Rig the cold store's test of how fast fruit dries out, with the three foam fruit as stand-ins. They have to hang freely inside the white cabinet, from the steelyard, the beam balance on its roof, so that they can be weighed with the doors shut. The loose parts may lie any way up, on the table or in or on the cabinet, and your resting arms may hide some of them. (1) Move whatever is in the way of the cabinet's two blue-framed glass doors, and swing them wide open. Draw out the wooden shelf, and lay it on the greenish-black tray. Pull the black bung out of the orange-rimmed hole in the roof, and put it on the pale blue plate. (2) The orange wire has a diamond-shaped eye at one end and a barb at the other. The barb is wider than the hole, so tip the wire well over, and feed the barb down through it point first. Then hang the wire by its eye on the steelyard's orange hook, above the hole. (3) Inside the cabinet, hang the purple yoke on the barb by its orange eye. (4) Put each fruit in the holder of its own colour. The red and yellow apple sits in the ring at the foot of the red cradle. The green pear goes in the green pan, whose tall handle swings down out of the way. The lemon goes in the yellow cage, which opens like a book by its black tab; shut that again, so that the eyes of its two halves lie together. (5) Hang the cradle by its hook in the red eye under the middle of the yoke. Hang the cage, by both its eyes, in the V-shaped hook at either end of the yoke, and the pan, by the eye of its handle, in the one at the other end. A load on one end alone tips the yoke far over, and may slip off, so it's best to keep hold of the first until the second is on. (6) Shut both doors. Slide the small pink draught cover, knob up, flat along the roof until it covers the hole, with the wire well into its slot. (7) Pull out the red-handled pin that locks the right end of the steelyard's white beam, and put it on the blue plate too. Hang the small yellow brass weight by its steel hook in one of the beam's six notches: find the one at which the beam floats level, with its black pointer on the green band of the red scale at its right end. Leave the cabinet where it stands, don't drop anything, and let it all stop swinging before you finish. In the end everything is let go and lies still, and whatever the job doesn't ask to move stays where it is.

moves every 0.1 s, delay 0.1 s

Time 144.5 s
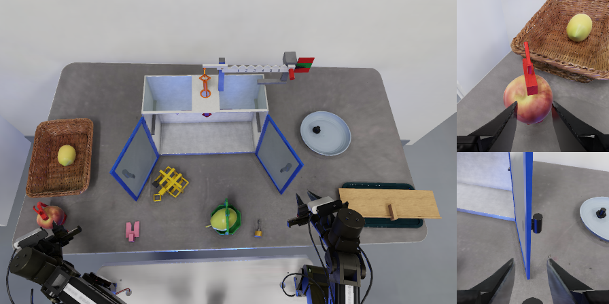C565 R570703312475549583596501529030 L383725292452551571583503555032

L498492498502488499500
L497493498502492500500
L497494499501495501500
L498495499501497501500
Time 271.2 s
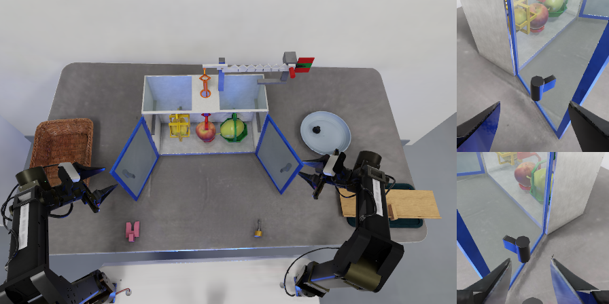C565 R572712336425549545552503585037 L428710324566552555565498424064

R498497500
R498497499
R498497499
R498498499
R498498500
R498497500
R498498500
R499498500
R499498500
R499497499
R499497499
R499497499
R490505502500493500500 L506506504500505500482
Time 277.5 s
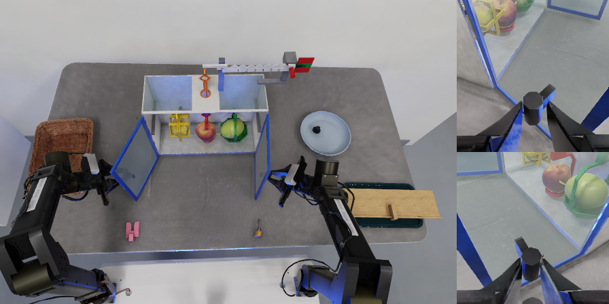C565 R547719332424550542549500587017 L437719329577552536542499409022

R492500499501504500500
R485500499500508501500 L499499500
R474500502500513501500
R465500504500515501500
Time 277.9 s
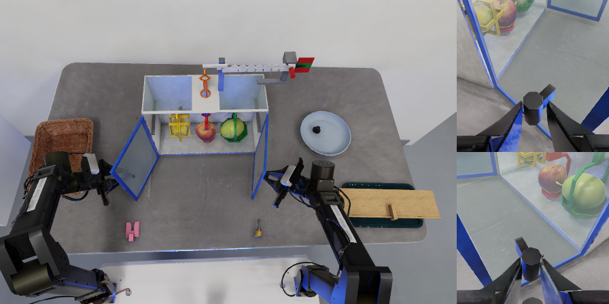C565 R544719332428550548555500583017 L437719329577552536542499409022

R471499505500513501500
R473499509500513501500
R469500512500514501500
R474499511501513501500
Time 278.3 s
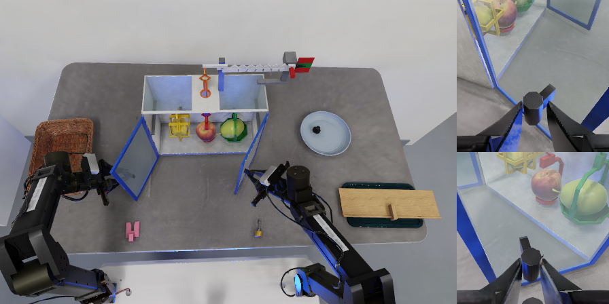C565 R532719334437550559569500573017 L437719329577552536542499409022

R476499515501514501500
R473499520500515500500
R477499518500512500500
R481499520500513500500
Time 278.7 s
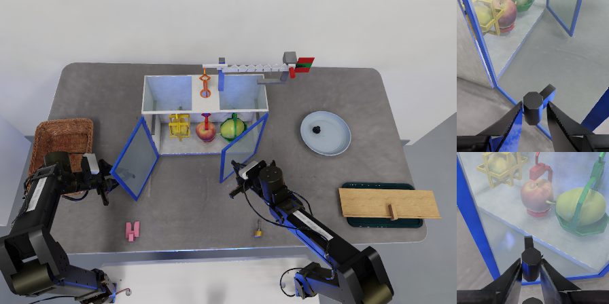C565 R522719340449550570581500559017 L437719329577552535542499409022

R478499525500514500500
R483499523501513500500
R486499525501513500500 L507500497500497499500
R484499530501514500500 L515500494500495499500
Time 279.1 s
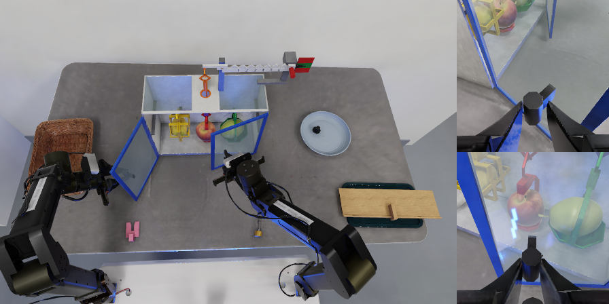C565 R515719348463550578590500543016 L437719329577552536543499410022

R488499525501512500500 L515500494500496500500
R494499515500509500500 L518500494500496499500
R495500511500507500500 L522500493500496499500
R495500512500508499500 L526500494500495499504
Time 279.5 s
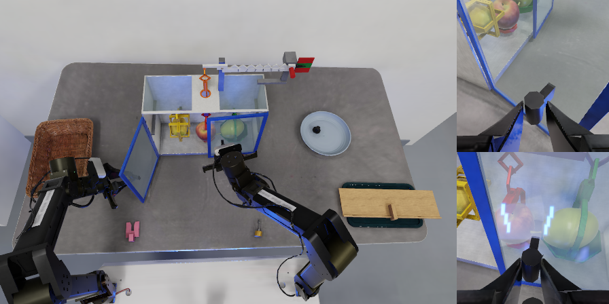C565 R512719356476550583596500528017 L442719327574553541549500413020

R495500512500508499500 L526500495500494499500
R496500507500504499500 L525500497500494499504
R496499505 L525501499500493499500
R496499505 L527500500500494499500
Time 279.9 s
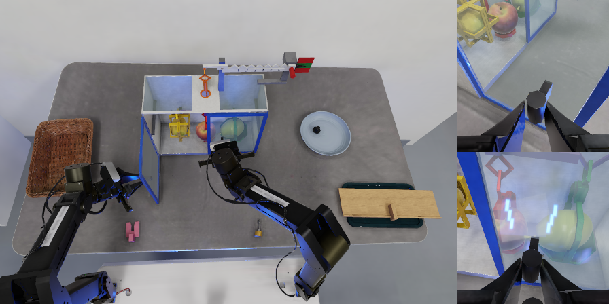C565 R512719359484551585598498519017 L451719326570553547556500417017

R496499505 L527500502501494499500
R496499504502499501531 L526500503501494499500
R496499504502499501531 L526500505501494499500
R498498503501500501521 L525500507500494499500
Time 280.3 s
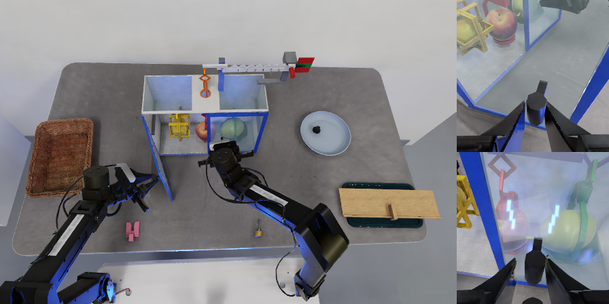C565 R511720359483551585598499520035 L461718327567553553562500422017

R500498503 L524500508500493499500
R503491489 L523500510500491500500
R506485476 L523500511501489500500
R507484476 L517500509501490500500
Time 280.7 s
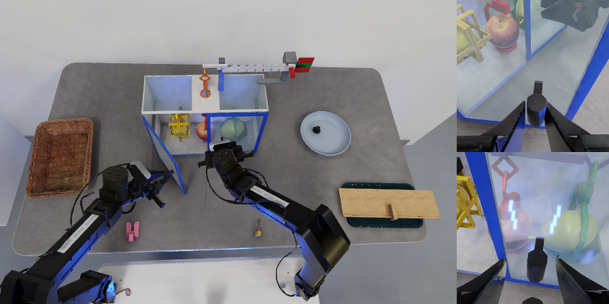C565 R511718357482550584598499521047 L469719330562553558569500428017

R516488478 L516500512501488499504
R526492477499502498500 L520500514500486499500
R525492481 L517499514501487500500
R528493485499501499500 L514500514501487500500
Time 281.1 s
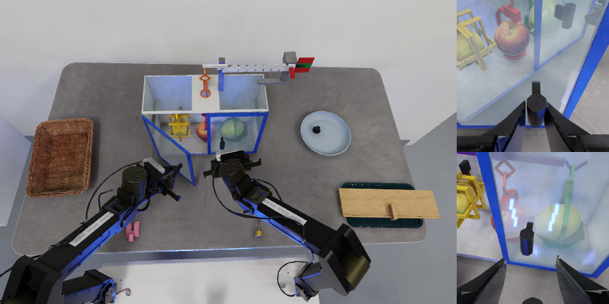C565 R516712348481550584598500522047 L476719335552553567579500439016

R534496485498500499500 L515501515500487500500
R536496485498499499500 L515499517501486500500
R535496484498499498500 L513500518501486500500
R535496483497499498500 L512500518501486500500
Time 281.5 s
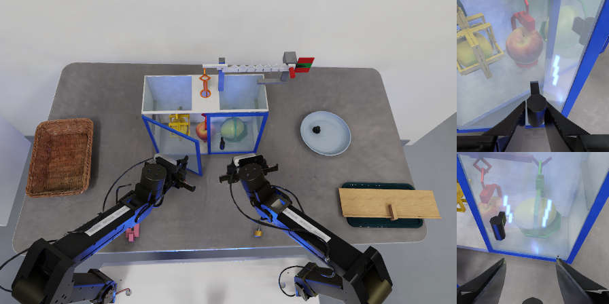C565 R528710342481552583598501522047 L481719341539553575589500454016

R535496484497499498500 L512500519501487500500
R535497483497499499500 L510501520501486500500
R534497482497498498500 L509501521501486500500
R528497485498498498500 L507501518501487501500
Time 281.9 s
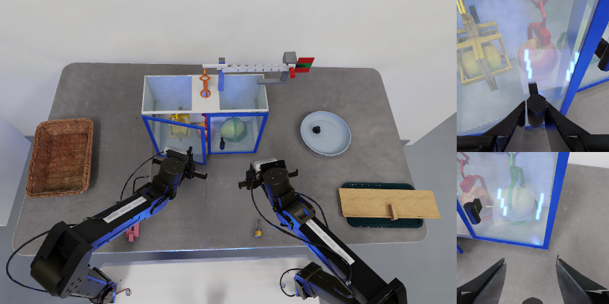C565 R542707337481555581597501522047 L485719349525553581596500471017

R516494478499494498494 L505501513500490501500
R506490469499489499494 L503501509500493501500
R502488468499488499492 L503501506501495501500
R500489468499487499492 L503501508501493501500
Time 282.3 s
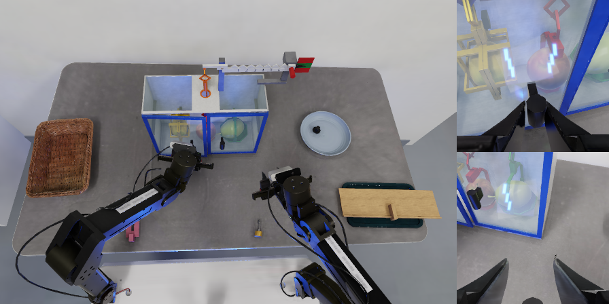C565 R547703328474556579595501531042 L486719355514553583599500484017

R498488466500486498494 L503501510501491501500
R499490477501490499500 L502502506501494501500
R498491482501492499500 L502501504
R498491481500492499500 L502501504
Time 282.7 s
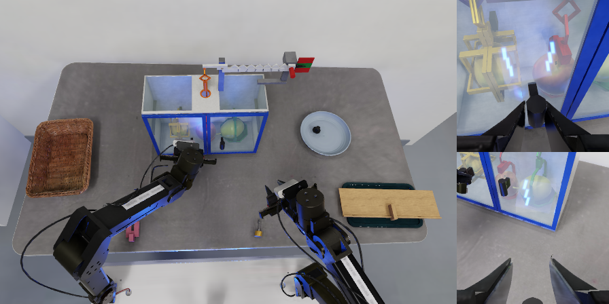C565 R547700317463557574590501545035 L486719356506554584600501492017

R498489482501493500500 L502501503
R498491486501494500500 L503501503
R499494492501496500500 L503501503502501500537
R499495496 L502501503502501500537
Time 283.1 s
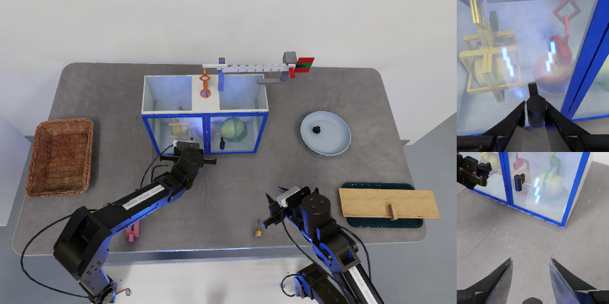C565 R546698311457557570586501552035 L486719357507554584600500492022

R500496499 L501501501501500501525
R500495500 L500501500501500502507
R501495500 L499496491
R501496501 L498493484
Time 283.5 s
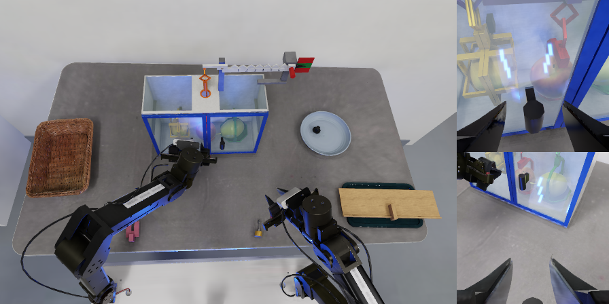C565 R546697310456558569585501553035 L487718357508553584600499491053

R501496501 L498494485
R501496501 L497496486
R501496501 L496498487
R501496501 L497497488
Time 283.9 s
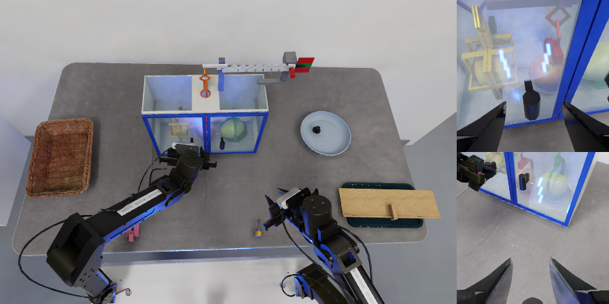C565 R546697310456558569585501553035 L487715353509553585600500490053

R501496501 L498499492
R501496501 L497500493
R501497501 L497500492
R501497501 L497499491
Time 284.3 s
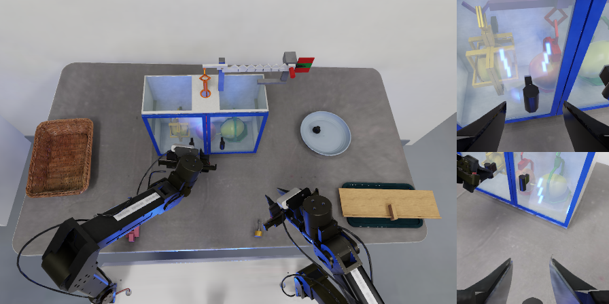C565 R546697310456557569585501553035 L487714350509553585600500490053

R500498501 L497500493
R500498501 L497500494
L498500494
L498500494
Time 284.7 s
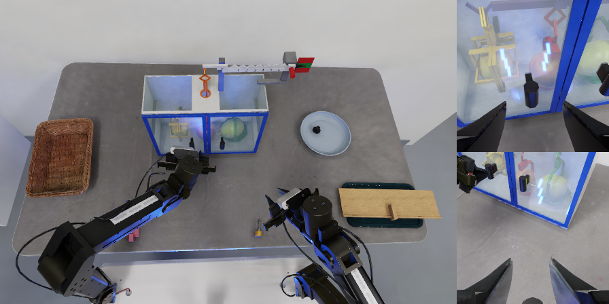C565 R546697310456557569585501553035 L486712348509553585600500490053

L498501496
L497502497
L498503497
L498502498
L498502498
L498502498
L498502498
L498502498
L498502498
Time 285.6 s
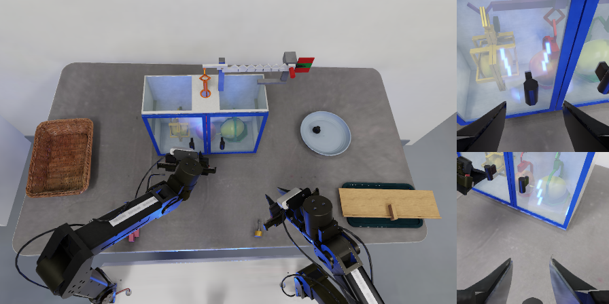C565 R546696311456556570585501553035 L486712347509553585600500490053

L498502498
L498502498
hold
hold
hold
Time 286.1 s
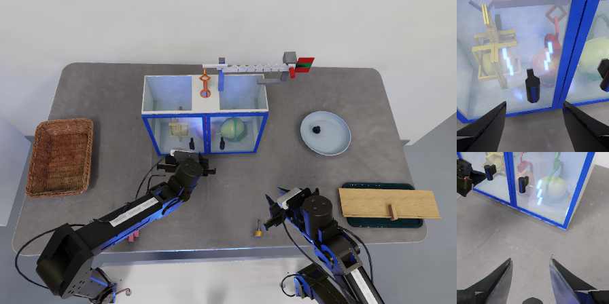C565 R546696311456556570585501553035 L486713347507553585600501491053

hold
R491505498500496500500 L491497496498499500500
R481510496500493500500 L482495492496498500500
R468519494499489500500 L468494486493498500500
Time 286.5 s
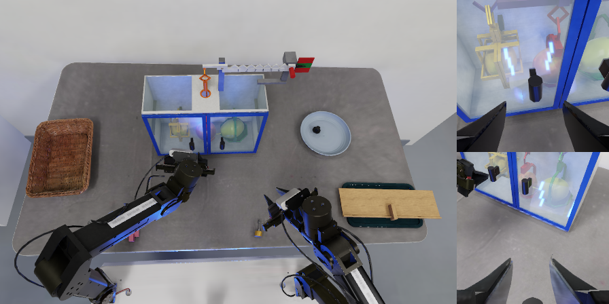C565 R544696310454556569583500556035 L484711346506553585600501492053

R462524493499487500500 L461495482491498500500
R453527491499484501500 L452494479489496501500
R448528490500483502500 L447493478488494502500
R443530489501481504500 L440493477487492503500
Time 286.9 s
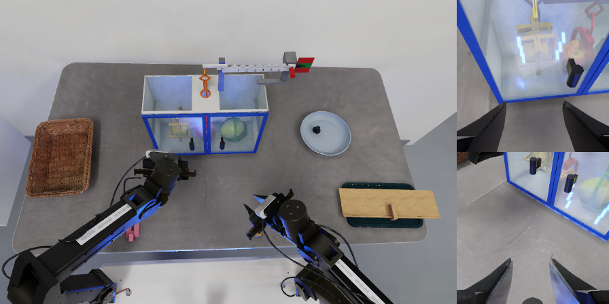C565 R528705306441556558570500571035 L468707339502560580600500497053

R440531489501480505500 L437493476486492504500
R437530489501478505500 L437492475486491503500
R436528488502478506500 L438490475487491503500
R437528487503478507500 L438490475488491501500
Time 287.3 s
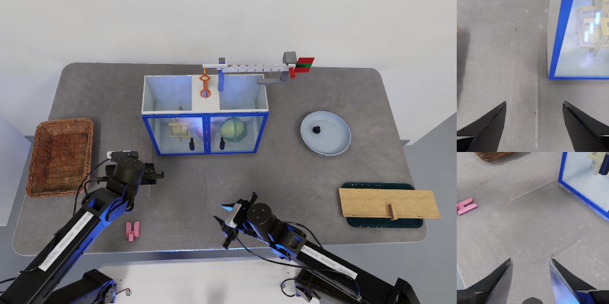C565 R505718301426554540549503587035 L444702330490572569599503510053

R437528485503478507500 L438490475489491499500
R438528485503478507500 L439490475492491498500
R437527486503478507500 L440489476495491497500
R442523487503479508500 L446489479498492498500
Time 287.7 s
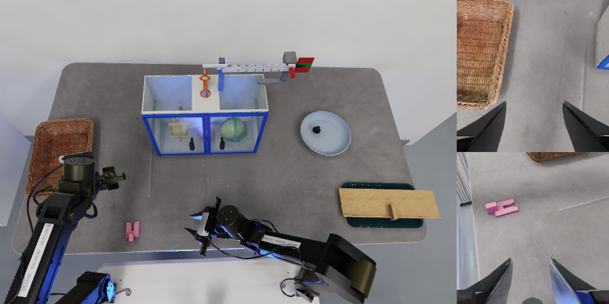C565 R482731295415549519524504597035 L419698321482579559596503526053

R447523487503481507500 L451489481500493498500
R456520488502484506500 L459490484501494498500
R462520488501486504500 L464490487501494499500
R470517490501489503500 L472492490501496499500
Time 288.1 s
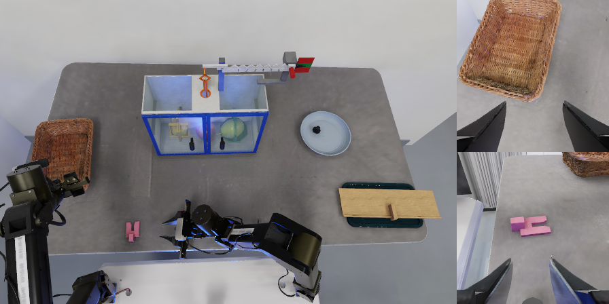C565 R462739291409541501502502600035 L400694314475579556592501539053

R475517490500490502500 L476493492501496499500
R483514492500492501500 L484496495501498499500
R489512493499494500500 L489496496501499499500
R494509495499496500500 L495496498
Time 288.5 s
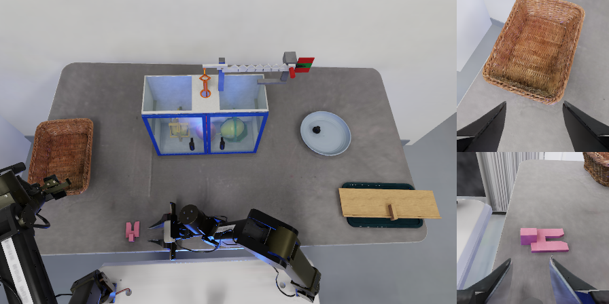C565 R453743289408538492492500600035 L391692310471579555589500546053

R498508495499497500500 L498497500
R500508496
R501507496 L502499500
R502507497 L502498500
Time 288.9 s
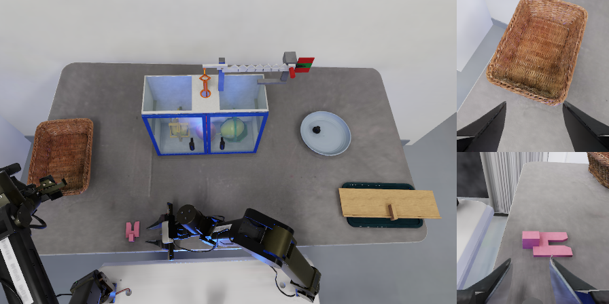C565 R451744288407537490490500599035 L389692310471578555589500546053

R502506496 L502498500
R502506496 L502498500
R502507497 L502498500
R502507497 L502498500
R502506497 L502499500
R502507497
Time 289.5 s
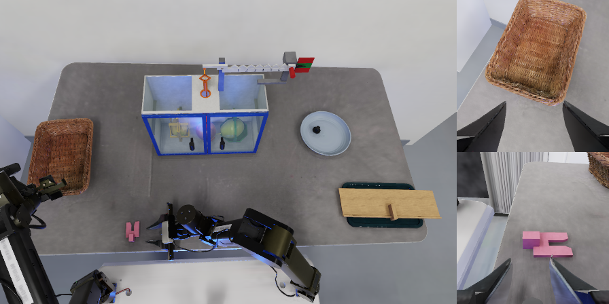C565 R451744288407537490490500599035 L389691310472578555589500545053

R502507497
R502507497
R502507497
R502507497
R502505497
R502503498
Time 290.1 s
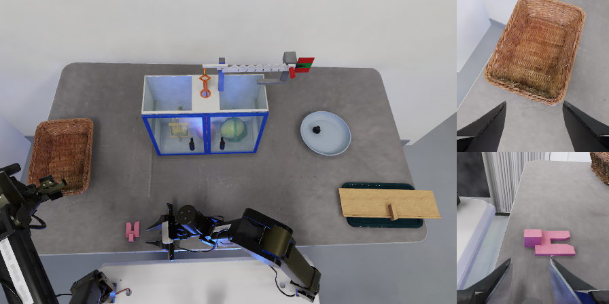C565 R451745288408537489489501599035 L390691310472578556589499545053

R502503499
R502503499
R502502499
R502503499
R502503499
R502503499
R502503499
R502503499
R501502499
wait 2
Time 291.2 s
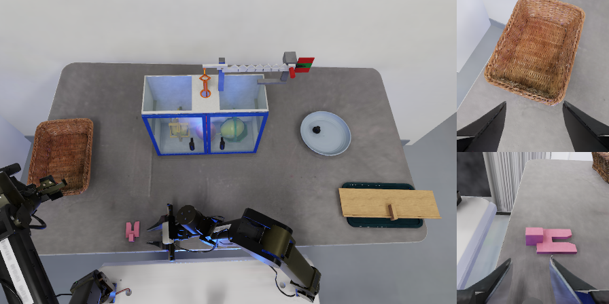C565 R451745287408537489488501599035 L390691310473578556589499545053

hold
R493503500
R486505500
R481506500
R480505500
R482505501
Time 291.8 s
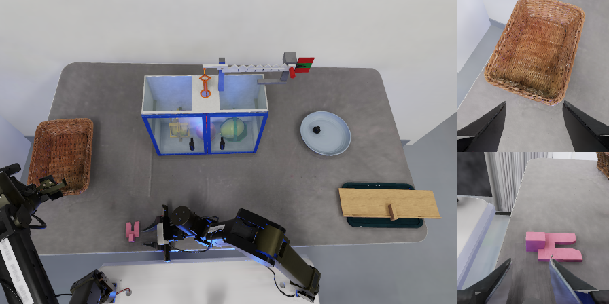C565 R446747287408537488487501599035 L390691310473578556589499545053

R484504501
R487504502
R492503501
R493502501
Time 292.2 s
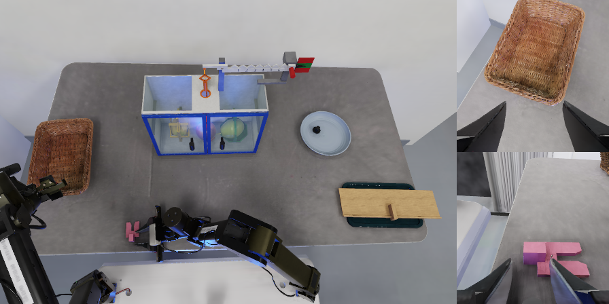C565 R441749286408537488487501599035 L390691310473578556589499545053

R492501501
R491502501
R492503501
R492504501
